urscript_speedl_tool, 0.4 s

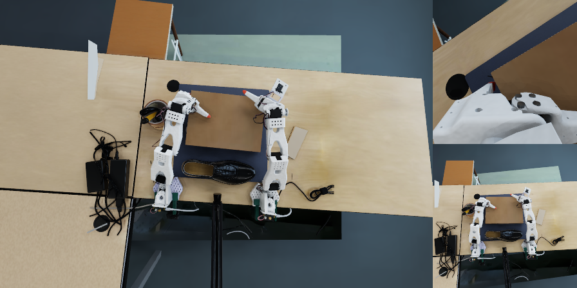R 186 613 243, 4 84 55, 88 24 -42, 114. L -80 616 257, 15 81 56, 81 23 -54, 113. Camera 681, 2 99 13, 100 -2 0

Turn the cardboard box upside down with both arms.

speedl(in_tool([-0.033, 0.019, 0.058, -0.09, -0.14, 0.01]), a=5) # right
rq_move(1) # right
speedl(in_tool([-0.037, 0.014, 0.059, -0.07, -0.17, 0.01]), a=5) # left
rq_move(1) # left
